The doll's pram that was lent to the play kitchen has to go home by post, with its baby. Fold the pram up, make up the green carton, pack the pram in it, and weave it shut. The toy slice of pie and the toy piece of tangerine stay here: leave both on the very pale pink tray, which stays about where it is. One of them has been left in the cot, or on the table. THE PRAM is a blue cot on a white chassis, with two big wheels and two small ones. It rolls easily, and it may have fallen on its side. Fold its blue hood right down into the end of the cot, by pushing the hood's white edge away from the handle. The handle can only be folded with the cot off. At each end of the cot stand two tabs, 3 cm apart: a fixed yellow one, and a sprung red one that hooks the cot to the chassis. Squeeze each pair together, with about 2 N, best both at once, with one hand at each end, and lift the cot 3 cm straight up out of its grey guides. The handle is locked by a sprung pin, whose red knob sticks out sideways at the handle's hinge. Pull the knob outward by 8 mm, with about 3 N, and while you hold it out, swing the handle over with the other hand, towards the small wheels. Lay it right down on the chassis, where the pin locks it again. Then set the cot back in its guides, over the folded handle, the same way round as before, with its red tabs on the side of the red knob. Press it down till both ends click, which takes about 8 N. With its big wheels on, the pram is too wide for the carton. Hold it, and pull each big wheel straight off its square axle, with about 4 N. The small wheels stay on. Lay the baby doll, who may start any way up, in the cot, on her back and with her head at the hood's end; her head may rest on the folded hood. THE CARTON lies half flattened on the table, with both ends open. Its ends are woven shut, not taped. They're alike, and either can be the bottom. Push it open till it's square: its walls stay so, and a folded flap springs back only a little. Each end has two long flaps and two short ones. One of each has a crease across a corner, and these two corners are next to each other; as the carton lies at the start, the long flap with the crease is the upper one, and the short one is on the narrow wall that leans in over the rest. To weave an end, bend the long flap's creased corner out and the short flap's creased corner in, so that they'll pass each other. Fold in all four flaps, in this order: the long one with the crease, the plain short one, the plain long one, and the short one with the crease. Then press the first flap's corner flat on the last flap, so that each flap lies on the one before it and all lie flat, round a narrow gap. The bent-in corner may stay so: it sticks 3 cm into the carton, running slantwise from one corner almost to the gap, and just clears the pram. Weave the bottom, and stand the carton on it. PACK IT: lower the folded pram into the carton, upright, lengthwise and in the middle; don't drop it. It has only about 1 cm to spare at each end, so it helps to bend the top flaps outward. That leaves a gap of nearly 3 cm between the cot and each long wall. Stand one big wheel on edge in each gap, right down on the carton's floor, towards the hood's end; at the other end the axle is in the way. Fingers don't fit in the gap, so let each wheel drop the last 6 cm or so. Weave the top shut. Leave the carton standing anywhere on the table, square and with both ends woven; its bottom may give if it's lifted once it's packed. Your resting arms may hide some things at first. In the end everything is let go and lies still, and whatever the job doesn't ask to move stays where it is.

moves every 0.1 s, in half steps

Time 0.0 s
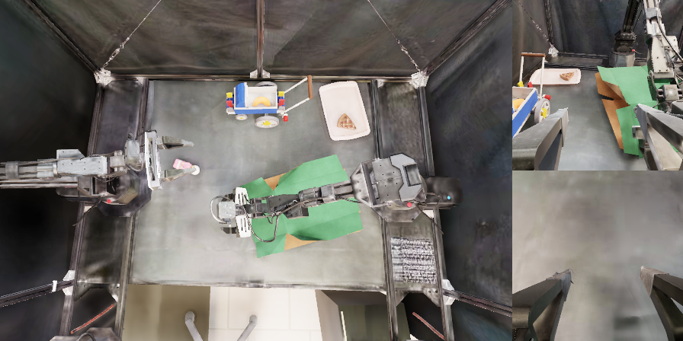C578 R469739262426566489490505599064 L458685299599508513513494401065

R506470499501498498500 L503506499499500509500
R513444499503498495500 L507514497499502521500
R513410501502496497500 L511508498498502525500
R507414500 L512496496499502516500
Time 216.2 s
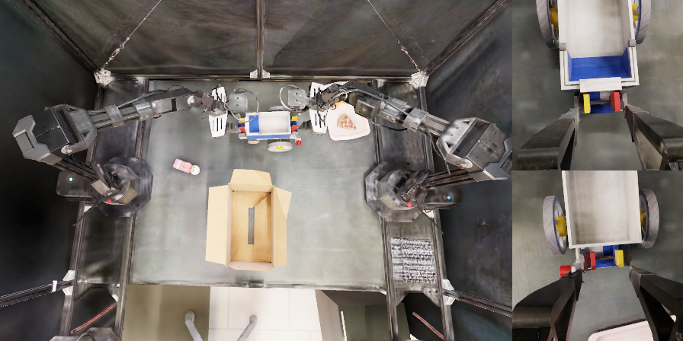C578 R534716337459591501502500600043 L484720335555584499501498400043

R522456495 L476448501
R512482493 L489470502
R508502491 L502482501
R510506492 L506482502503500495500
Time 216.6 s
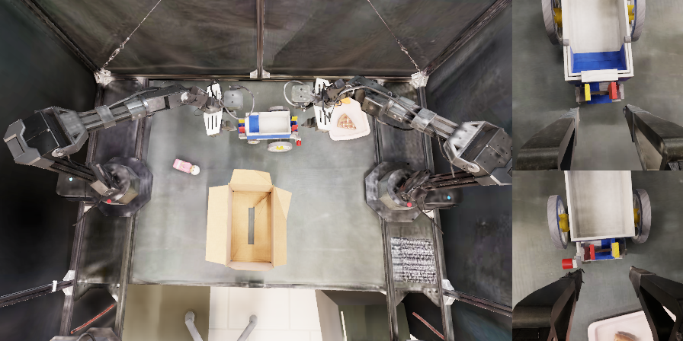C578 R536712337458591501502500600043 L482716335554584499502498400043

R508506491 L506482502
R508506491 L507482500
R509510489499496494500 L506484499
R509510489 L506482499
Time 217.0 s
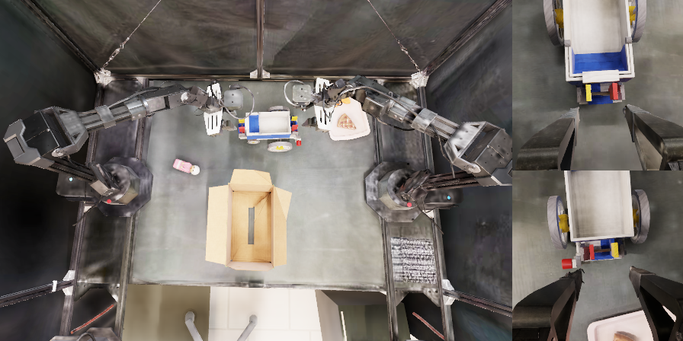C578 R536711337458591501502499600043 L482716336555584500502498400043

R509508489 L504482498
R506508490 L506482499
R506510490 L506482499
R507508493 L506482499
R505508492 L506484499
R505508492 L506484499
R505508492 L506482499
R505508492 L506484499
R507508493 L506484499
R507510493 L506486499
R507508493 L506484499
R507508493 L506484499
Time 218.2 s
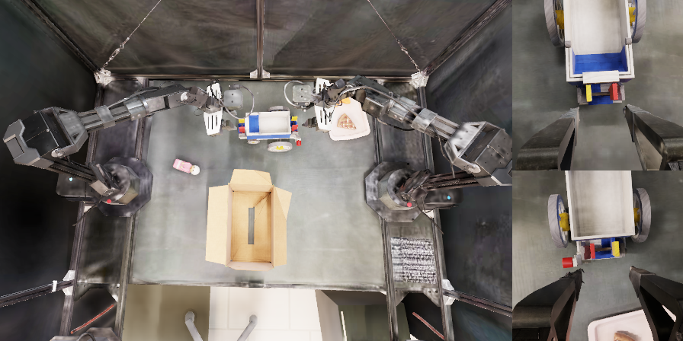C578 R536711337459591501501500600043 L482716336555583500502499400043

R507508493 L504484500
R507508493 L503490499
R507510493 L503494499
R507508493
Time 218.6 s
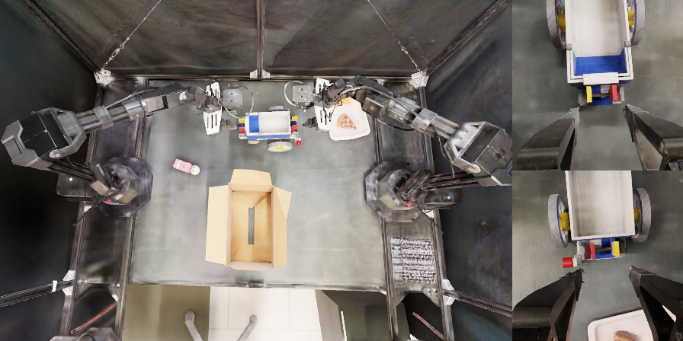C578 R536711337459591501501500600043 L482714336556583500502499400043

R505508492
R507508493
R507508493
R505508492
R507508493
R500508474495492504500 L485510476499506509500
R493510455491488513500 L469520452499512516500
R490514441488484519500 L458530433498516522500
R494512454490488512500 L463530443495512518500
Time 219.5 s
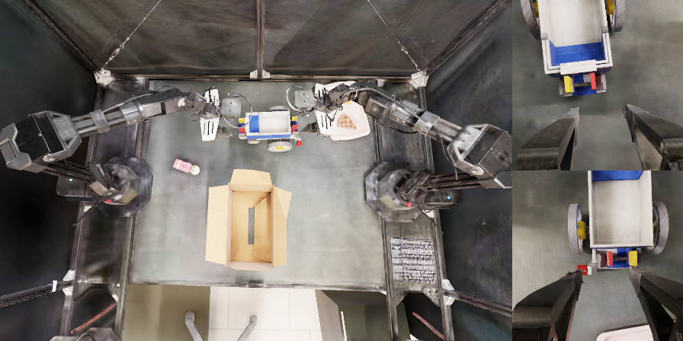C578 R534712332451587494495504600043 L479716329550587497495500400043

R495510456491490513500 L456532446496512521500
R495508456493492519500 L445534446497510524500
R491506454493492522500 L437538436499514528500
R496510462493494515500 L449534451499512523500
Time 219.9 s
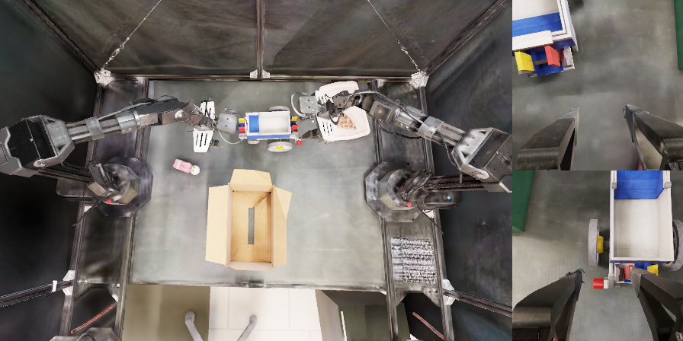C578 R531711326441580489491506599043 L471719320539592493487498401043

R497520465494496517494 L444534454499512523505
R497534465496496521494 L434536455500512526505
R497542465497498524500 L424538449501512529500
R501534469495500516500 L442532461501510524500
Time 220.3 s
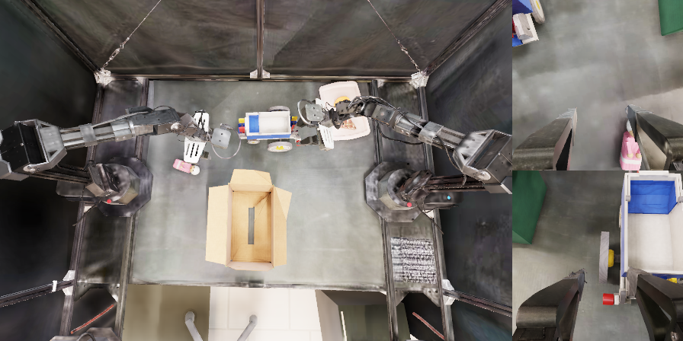C578 R529714322430570488488505599038 L461723313527596492480497402048

R515552476496506510492 L439532466503510525500
R530574483502512508492 L429530466504510527500
R536588488503516507495 L420530465505510529500
R530572486499514502500 L438526475504508524500
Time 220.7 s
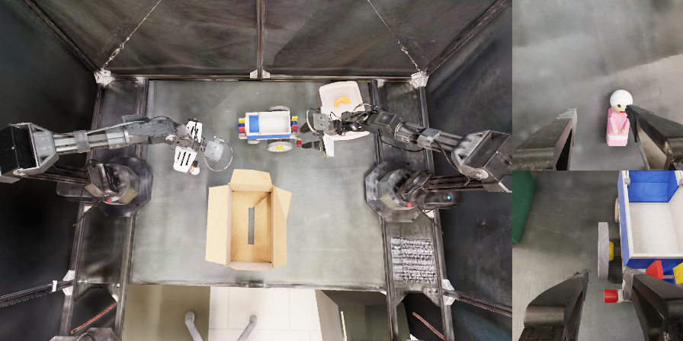C578 R532723322424564496495500600030 L452726308514599494474498403048

R520546484495508497500 L441524481505508522500
R512528481493500496500 L441522484506508520500
R510522478495496497500 L443522485506506520500
R510520478496494495500 L448520488504506519500
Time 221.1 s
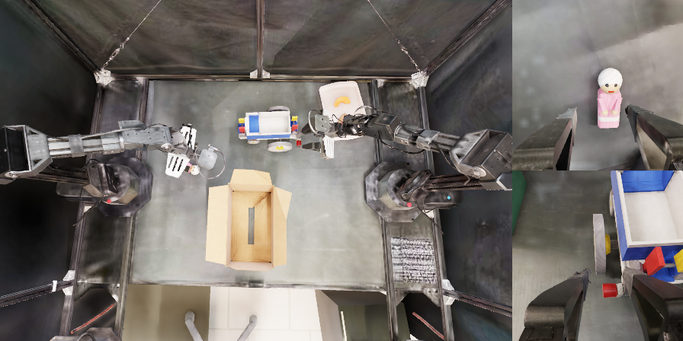C578 R533725322423564499499500600030 L444727306505600497470499405048

R510520478496494495500 L454520490504504517500
R510518478496494495500 L460518491504502517500
R507518481496496495500 L465518492503502514500
R508518479495494497500 L473516494501502513500
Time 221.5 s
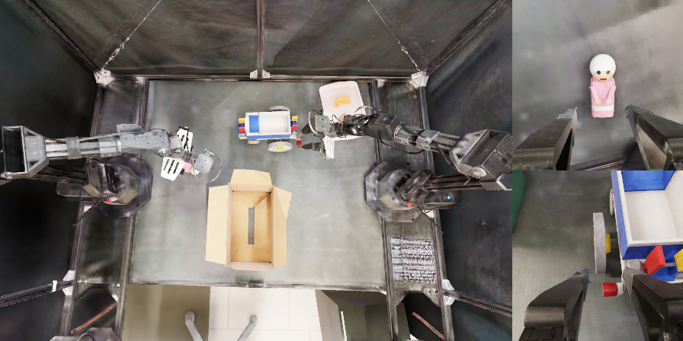C578 R533725322423564499499500600030 L440728305500600499467499405048

R508518479495494497500 L481514497501500510500
R508518479495494497500 L483514496500498507500
R506514483498496496500 L487512499
R504510486 L490510501
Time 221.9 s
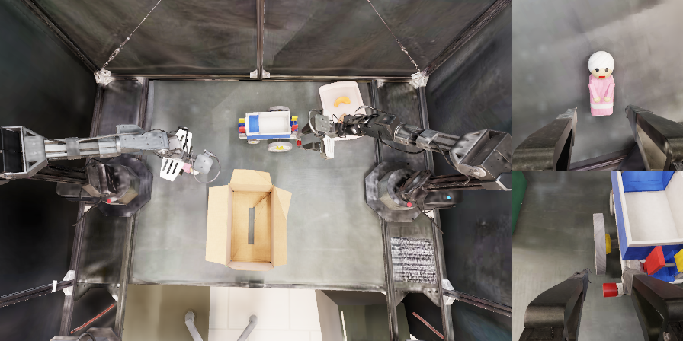C578 R533725322423564499499500600030 L439728305500600500467500406048

R502506489499496497500 L493506500501498503500
R499502490 L493506503
R500502488 L493508500
R501504487 L494510501
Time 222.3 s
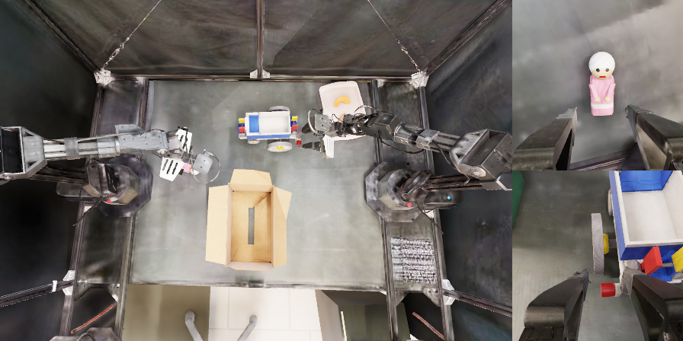C578 R533725323423564499499500600030 L439727305500600500467500405048

R502506485 L492510502
R502504485 L493510500
R501504484 L492510502
R502506485 L493508500
R501504487 L492510502
R502506485 L492510502
R502504485 L490510501
R501504487 L493510500
R501506487 L493510500
R502508485 L492510502
R501506484 L492510502
R502506485 L492510502
R502506485 L493510500
R502506485 L493510500
R502508485 L492510502
R501508484 L492510502
R502508485 L491510499
R502506485 L493510500
R502508485 L493510500
R502508485 L492510502
R502508485 L492510502
R502508485 L493510500
R502506485 L492510502
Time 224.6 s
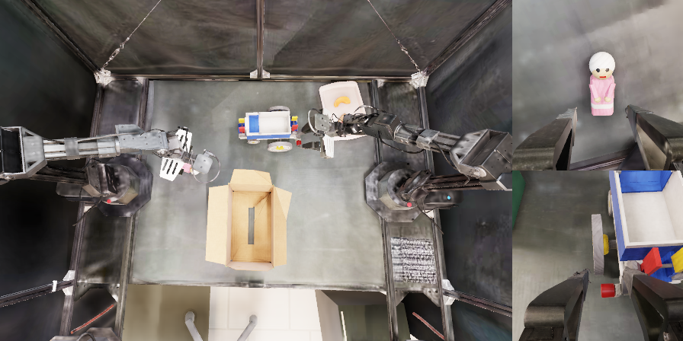C578 R533725323423564499499500600030 L439727305501600500467500405048

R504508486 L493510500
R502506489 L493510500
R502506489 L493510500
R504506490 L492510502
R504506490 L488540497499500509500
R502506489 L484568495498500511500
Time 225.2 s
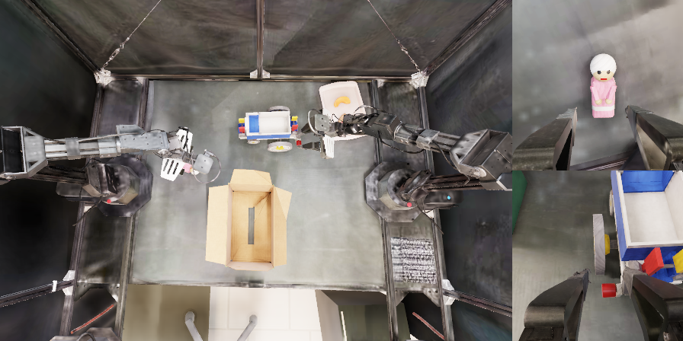C578 R533725323423564499498500600030 L440730305501600500467500405048

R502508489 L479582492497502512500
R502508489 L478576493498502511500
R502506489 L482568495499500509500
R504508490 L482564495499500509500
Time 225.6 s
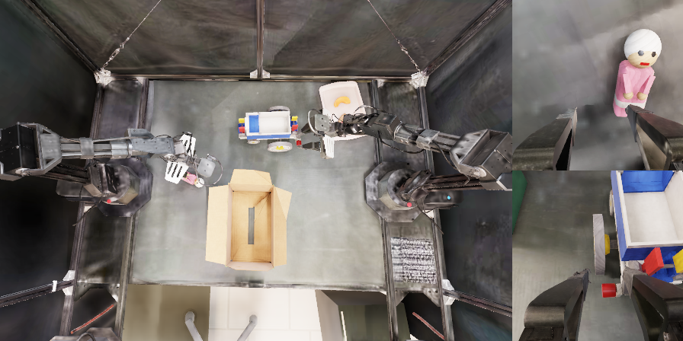C578 R533725323423564499498500600030 L440739305500600500467500406048

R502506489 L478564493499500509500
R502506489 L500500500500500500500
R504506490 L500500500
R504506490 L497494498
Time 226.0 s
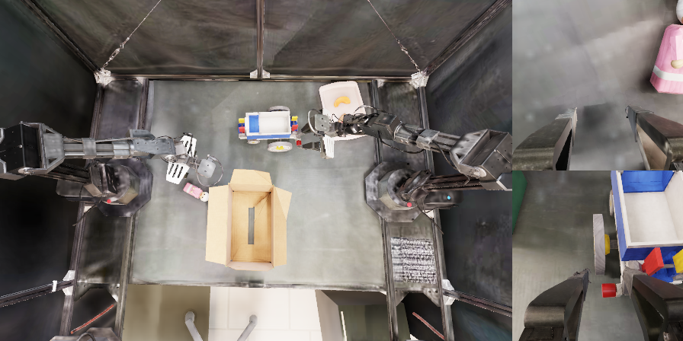C578 R533725323423564499498500600030 L440741305501600500467500406048

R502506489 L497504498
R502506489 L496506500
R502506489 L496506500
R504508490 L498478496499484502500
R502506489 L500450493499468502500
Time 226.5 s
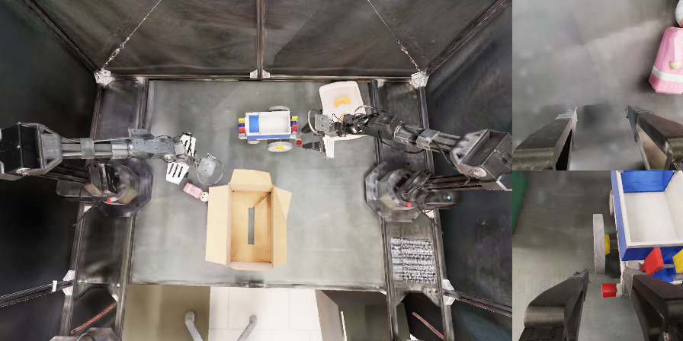C578 R533725323423564499498500600030 L440738304501600500473500404048

R504508490 L498432492498458503500
R504508490 L499428490498456503500
R502506489 L497454493498430503500
R504508490 L498484496498408503500
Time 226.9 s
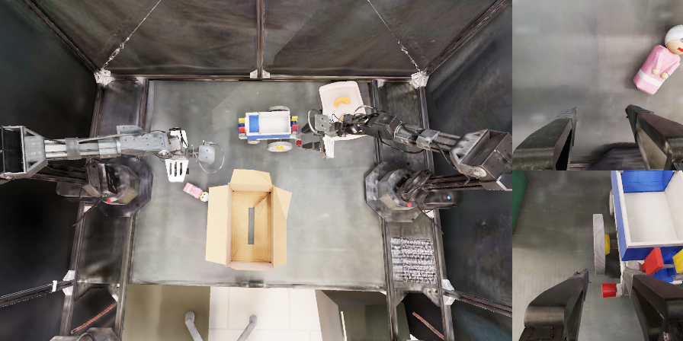C578 R533725323423564499498500600030 L440727303502600499510499401048

R504506490 L498500499498394503500
R504506490 L497504501495392504500
R504506490 L497506501495392504500
R502506489 L496508502497390505500
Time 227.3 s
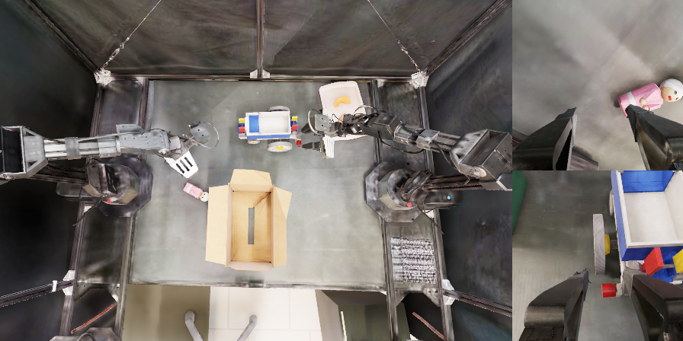C578 R533725323423564499498500600030 L441726302502600498572497430048

R502506489 L497508505497390505500
R502506489 L497508505497390505500
R504508490 L496508507497390505500
R502506489 L496508507498390503500
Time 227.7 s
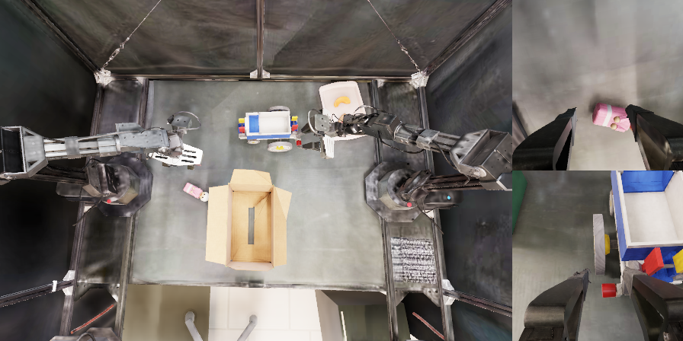C578 R533725323423564499498500600030 L441726301503600498600497494048

R502506489 L495508508498390503500
R504506490 L493510507497390505500
R502508489 L494514484496416507500
R502506489 L500514462498440506500
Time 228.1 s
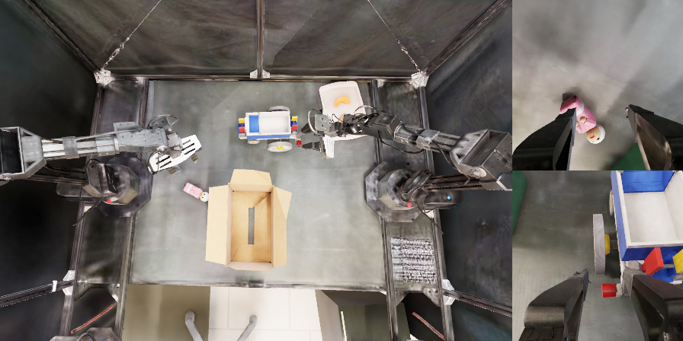C578 R533725323423564499498500600030 L443725300505600499584496554048

R503508488 L505516444498454506505
R502506489 L505518437499458509505
R504506490 L496518462499474509500
R504506490 L495518466499478509500
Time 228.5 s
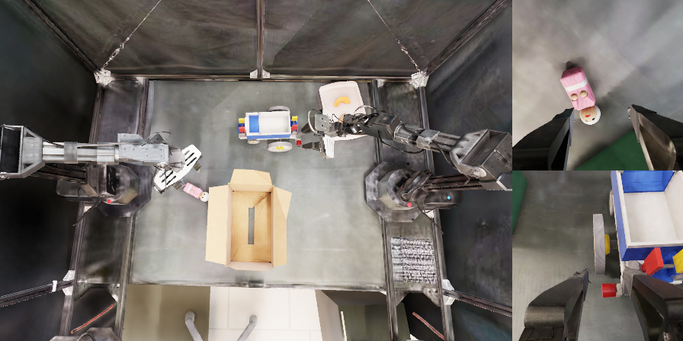C578 R533725323423564499498500600030 L446725291506600499569497572052

R502506489 L498518470499474509500
R502506489 L498520466501474510500
R504506490 L498518477502484508500
R504506490 L499514483502488508500
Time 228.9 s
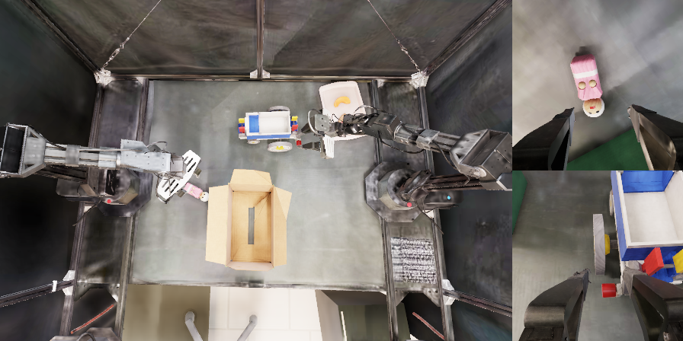C578 R533725323423564499498500600030 L447726286505600499559498581052

R502506489 L500514486502486508500
R502506489 L500512486501486506500
R502506489 L497514486501488506500
R502506489 L499512487501488506500
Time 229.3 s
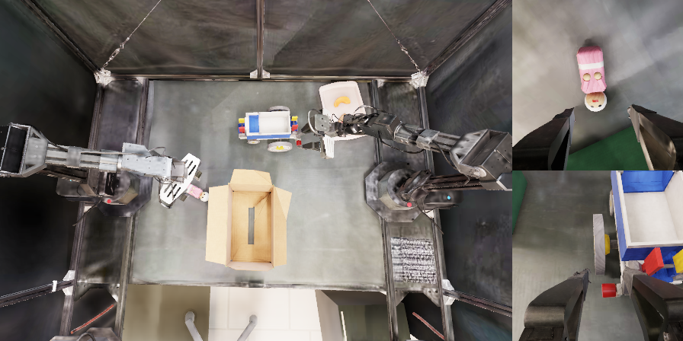C578 R533725323423564499498500600030 L448726283505600499552498585052

R502508489 L499512487502488508500
R502508489 L499514487502490508500
R502508489 L495514492502494511500
R502506489 L496512500501498513500
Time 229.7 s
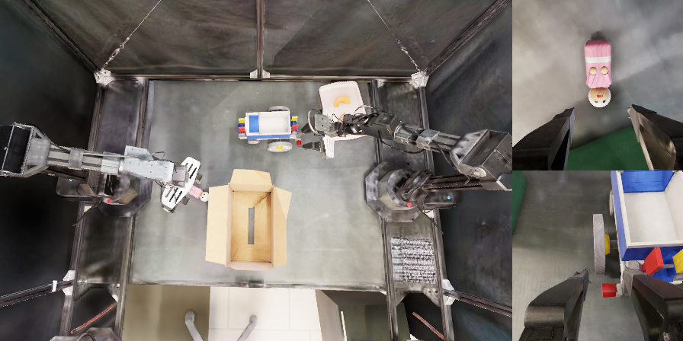C578 R533725323423564499498500600030 L449726281504600499548499588052

R502506489 L493512503502498511500
R504506490 L491514504504498509500
R504506490 L491514504502498508500
R504506490 L493514503502498508500
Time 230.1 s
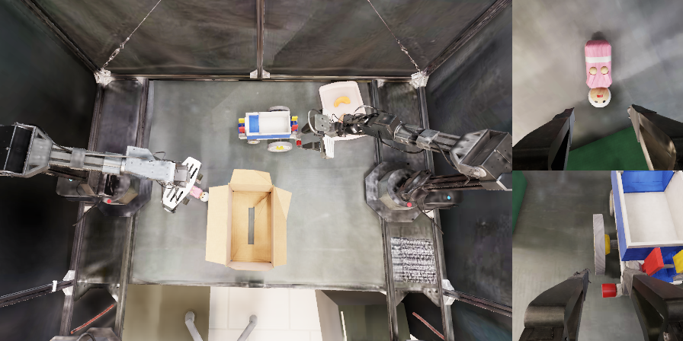C578 R533725323423564499498500600030 L449726281503600499547500588052

R502506489 L493514503502500508500
R503506492 L493512503502500508500
R504506490 L491512504502500508500
R503506492 L491514504503498507500
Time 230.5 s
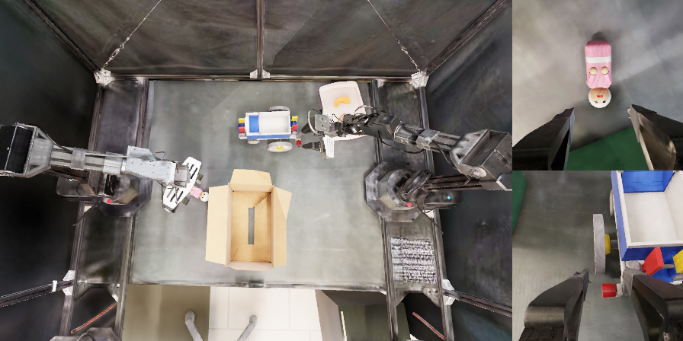C578 R533725323423564498498500600030 L449726281502600499547500588052

R503506492 L491514504503500507500
R503506492 L493512503503500507500
R503506492 L491514504502498508500
R502506489 L492512502502500508500
R502506489 L492512502501500506500
R503506492 L491514504503500507500
R504506490 L493512503503498507500
R504506490 L491514504502500508500
R503506492 L491514504502500508500
R502506489 L492512502502498508500
R503504492 L491514504502500508500
R503506492 L491514504503500507500
R502506489 L491514504503500507500
R502506489 L492512502503500507500
R503506492 L492514502500500507500
R503506492 L491514504502500508500
R501504491 L491514504503498507500
R502506489 L483542504502500511500
R504506490 L475572503504500517500
R503506492 L470576502503500518500
R503506492 L470572502502500515500
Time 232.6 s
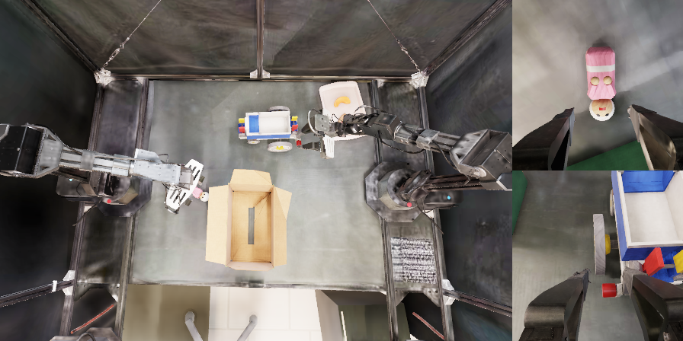C578 R533725322423564498498500600030 L448733281500600499547501588052

R501504491 L475568503501502513500
R503504492 L475564503502502511500
R504506490 L473560504502500511500
R503508492 L473558504502500511500
